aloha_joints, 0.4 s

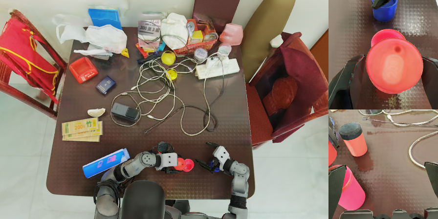R joints -10 -49 -17 -3 33 22 72, 268 -195 109, 47 80 -36, 83 -55 -13, 81. L joints -53 20 -35 -30 -24 72 -38, 212 -99 104, 2 -84 -54, -100 -3 1, 53. Camera 76 -40 1108, 35 2 -94, 6 -100 0
[-0.918, 0.348, -0.603, -0.522, -0.414, 1.250, -0.664, 0.65, -0.181, -0.860, -0.302, -0.051, 0.585, 0.378, 1.256, 0.99]

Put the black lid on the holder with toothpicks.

[-0.777, 0.315, -0.635, -0.391, -0.350, 0.897, -0.668, 0.16, -0.181, -0.860, -0.302, -0.051, 0.585, 0.378, 1.256, 1.00]
